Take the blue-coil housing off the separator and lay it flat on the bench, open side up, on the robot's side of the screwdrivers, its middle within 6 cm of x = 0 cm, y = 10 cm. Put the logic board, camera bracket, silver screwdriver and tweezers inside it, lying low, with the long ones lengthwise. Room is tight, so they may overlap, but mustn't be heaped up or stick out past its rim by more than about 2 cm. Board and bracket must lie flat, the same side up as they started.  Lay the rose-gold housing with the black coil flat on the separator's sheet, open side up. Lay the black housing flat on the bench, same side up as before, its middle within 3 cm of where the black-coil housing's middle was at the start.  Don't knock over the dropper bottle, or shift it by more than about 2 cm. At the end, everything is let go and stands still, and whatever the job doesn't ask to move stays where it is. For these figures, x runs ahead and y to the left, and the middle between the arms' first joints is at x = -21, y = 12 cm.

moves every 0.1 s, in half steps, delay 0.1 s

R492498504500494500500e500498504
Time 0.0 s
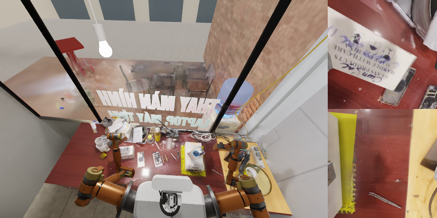C547 R629776378502596528600500493084e634775311 L398775391504596526581482556084e412776329

R469486520504480498500e501494518
R440478533508462496500e504488532
R414470541510444493500e508480544
R396466540509430489500e511472557
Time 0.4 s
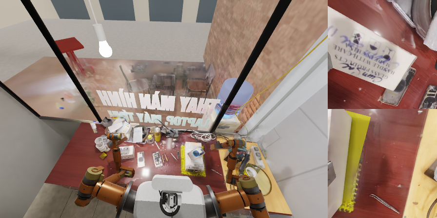C547 R618774382498595530598496519084e635773316 L398775391504596526581482556084e412776329

R382468534509418485500e513466565
R375472523507410484500e516460571
R376478509505406482500e516452575
R390486494501406480500e518446575
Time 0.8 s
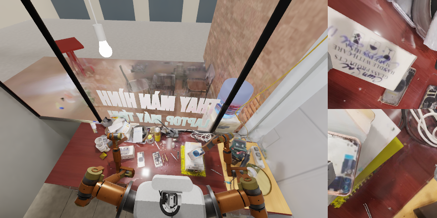C547 R590770386488595528557484581084e639764331 L398775391504596526581482556084e412776329

R405496479497408478500e520442573
R426506470495412478500e522438569
R448512465491420478500e523438563
R468516464487428479500e521438559
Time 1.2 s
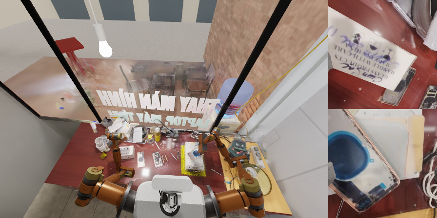C547 R576773378490599513494487599084e644753343 L398775391504596526581482556084e412776329

R484514467487438481500e519440551
R497512472487450485500e516446541
R503510478487462487500e514454533
R505506484491472490500e509464526
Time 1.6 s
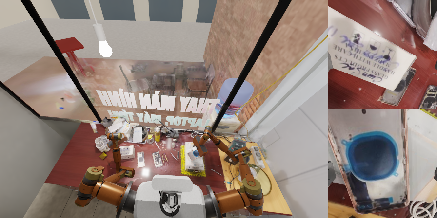C547 R575776373498600501462498593084e647744350 L398775391504596526581482556084e412776329

R504500492496484496500e507478514
R500496500e500490506
R496496502
R496496502
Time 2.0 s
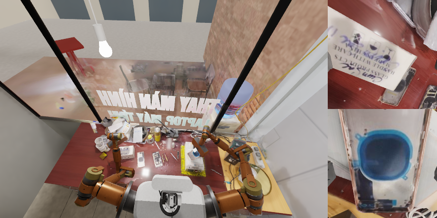C547 R576777371500600498456502590084e649741353 L398775391504596526581482556084e412776329

R496496502
R496494502
R498496500
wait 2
R500510498
R502522496500498500500
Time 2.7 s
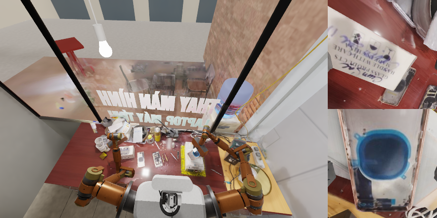C547 R576776372500600499456501590084e649741352 L398775391504596526581482556084e412776329

R502528498
R502528500e493528480
R500520500e489528483
R500514496
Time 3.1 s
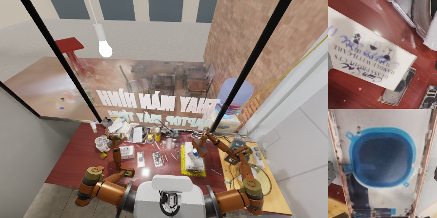C547 R576782371500600499455501589084e649744350 L398775391504596526581482556084e412776329

R500510498
R500506500500500500478
R500502500500500500478
R500500500500500500486
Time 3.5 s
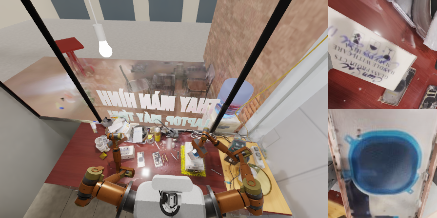C547 R576783372500600500455500589077e648745349 L398775391504596526581482556084e412776329

R500500500500500500486
R500500500500500500486
R483466491500504500490
R467434482500510500490
R446432471500516500490e411512527
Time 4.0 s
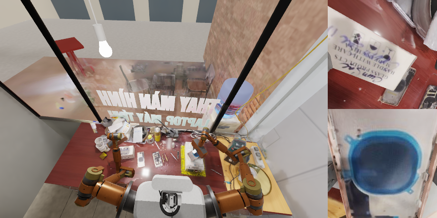C547 R572775369501600499460502592077e640746352 L398775391504596526581482556084e412776329

R434440463500518500490e391522520
R426446458500520500490
R428446458500520500490
R428444458500520502490
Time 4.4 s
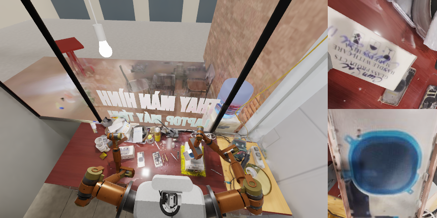C547 R559765361501600498473502596077e622747356 L398775391504596526581482556084e412776329

R428444460500520502490
R457468476500510500490
R488490493
hold
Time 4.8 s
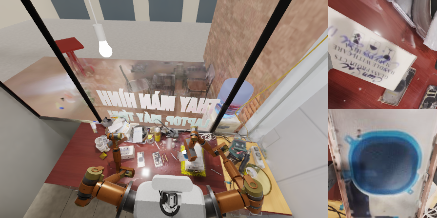C547 R550757356500600499482501598077e607746358 L398775391504596526581482556084e412776329

hold
hold
R488512497500504500490e498504498
R459544488498512500490e491514488
R425586474496524500490e481528479
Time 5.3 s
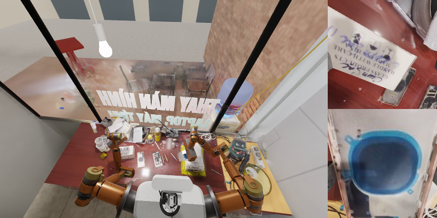C547 R547761356500600499486501599077e605748357 L398775391504596526581482556084e412776329

R402624459494532498490e474536469
R395652448496536498490e470540464
R401666439500538498490e470542462
R415664436502536498490e470538462
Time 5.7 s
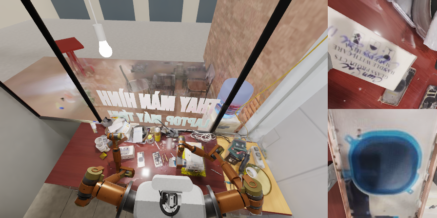C547 R523796344500600497517503599077e600755350 L398775391504596526581482556084e412776329

R433648439504530500490e474532465
R453616450504522500490e480524471
R474572469502512500490e487514483
R491528488e496506492
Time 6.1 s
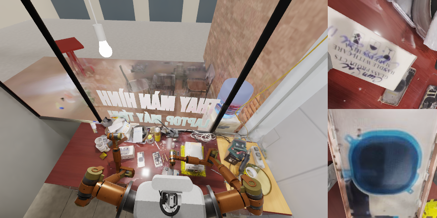C547 R515817335501600499530501596077e597760345 L398775391504596526581482556084e412776329

R498504498
hold
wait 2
R498510500
R498522498
